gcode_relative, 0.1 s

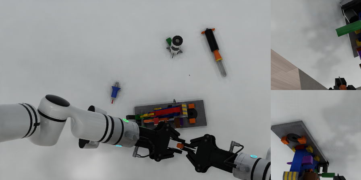R 225 -66 86, 37 71 -60, -93 33 -17, 3. L 228 -44 108, -17 -78 -60, 92 -34 18, 19. Camera 168 60 929, 24 -1 -97, -6 -100 0

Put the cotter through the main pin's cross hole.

T1 G91 G1 X0.0 Y0.0 Z0.0 A0.0 B0.0 C0.0 S0.0
T2 G91 G1 X-0.4 Y-0.3 Z-0.3 A0.0 B0.0 C0.0 S15.7
